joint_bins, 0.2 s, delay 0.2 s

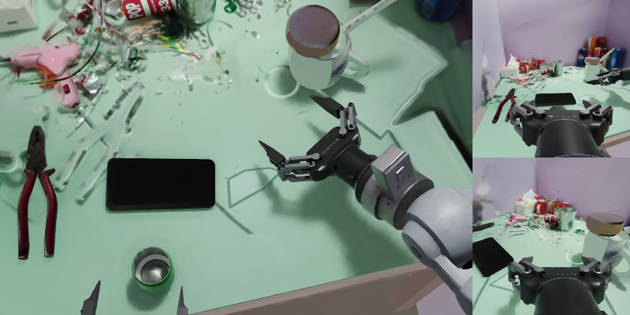R joints -75 64 8 101 14 -17 -7, 511 -95 55, 80 45 -40, 50 -86 4, 101. L joints 125 -65 -21 -126 -9 -6 -8, 305 146 116, 91 -28 -29, -29 -96 0, 102. Camera 103 69 1008, 36 -8 -93, -22 -98 0

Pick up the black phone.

147 139 120 117 106 117 88 255 128 128 128 128 128 128 128 255
